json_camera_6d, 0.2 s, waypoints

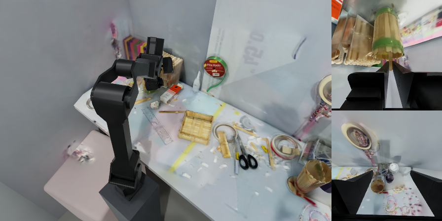R 496 94 461, 48 -5 87, 78 47 -41, 86. L -81 -184 891, -20 -23 95, -97 17 -16, 6. Camera 699, 0 -64 -77
{"right": {"position": [0.496, 0.094, 0.461], "rotation": [0.392, -0.881, -0.264, 0.782, 0.470, -0.409], "gripper": 0.086}, "left": {"position": [-0.081, -0.184, 0.891], "rotation": [0.119, 0.958, 0.261, -0.972, 0.166, -0.164], "gripper": 0.006}}

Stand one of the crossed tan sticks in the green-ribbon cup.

{"right": {"position": [0.496, 0.094, 0.460], "rotation": [0.391, -0.881, -0.264, 0.782, 0.470, -0.409], "gripper": 0.086}, "left": {"position": [-0.081, -0.183, 0.891], "rotation": [0.118, 0.958, 0.260, -0.973, 0.164, -0.164], "gripper": 0.021}}
